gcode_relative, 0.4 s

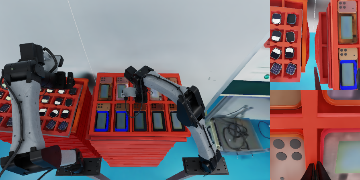R 329 5 77, 3 2 -100, 100 1 3, 4. L 285 350 314, 49 -2 -87, -2 -100 2, 98. Camera -120 39 873, 55 -1 -84, -1 -100 0

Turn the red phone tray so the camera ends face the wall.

T1 G91 G1 X-0.9 Y0.2 Z1.6 A-0.1 B-0.2 C0.1 S0.0
